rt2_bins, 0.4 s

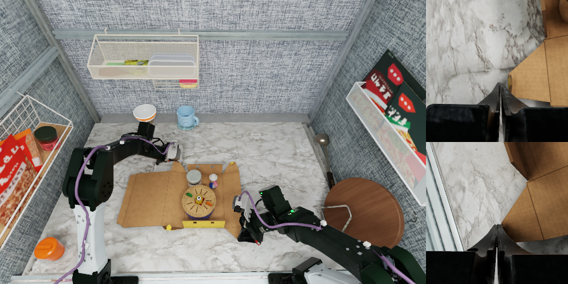R 141 -124 44, 2 77 -64, 88 -32 -36, 0. L 478 132 38, 16 -77 -62, -92 10 -37, 0. Camera -76 -17 806, 65 -2 -76, -2 -100 1

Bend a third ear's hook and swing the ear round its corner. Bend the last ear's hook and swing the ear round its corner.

0 128 107 128 124 89 157 255 125 145 126 124 168 156 255
